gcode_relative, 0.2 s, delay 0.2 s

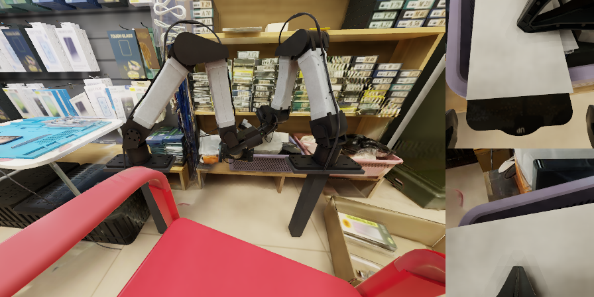R 278 -68 306, 18 71 -68, 96 -28 -4, 0. L 198 -40 296, 76 -13 -64, -18 -98 -1, 97. Camera -393 12 669, 87 3 -50, 3 -100 -1

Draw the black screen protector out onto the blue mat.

T2 G91 G1 X2.2 Y2.0 Z-1.0 A0.3 B-0.7 C2.5 S92.1
